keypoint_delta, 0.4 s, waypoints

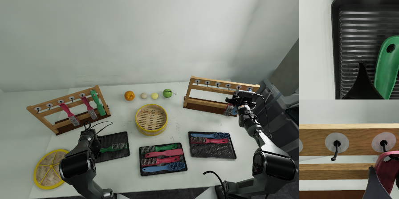R 491 669 555, 23 25 94, 97 -1 -24, 28. L -331 903 311, -6 100 -3, -19 2 98, 45. Camera 926, -2 79 62, 100 2 0

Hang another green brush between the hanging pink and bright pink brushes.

R500500500515500497485500504 L499505505500499496498499504
